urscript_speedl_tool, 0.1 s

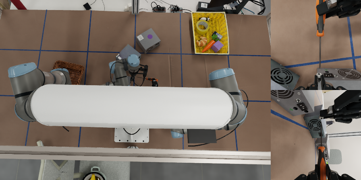R 152 1513 464, -12 30 95, 4 -95 31, 23. L 0 1505 500, 0 100 0, -17 0 -98, 11. Camera 1627, 1 97 25, 100 -1 0

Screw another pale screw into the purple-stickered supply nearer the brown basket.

speedl(in_tool([0.000, 0.000, 0.000, 0.00, 0.00, 0.00]), a=5) # right
rq_move(254) # right
speedl(in_tool([0.038, 0.008, 0.000, 0.00, 0.00, 0.00]), a=5) # left
rq_move(254) # left
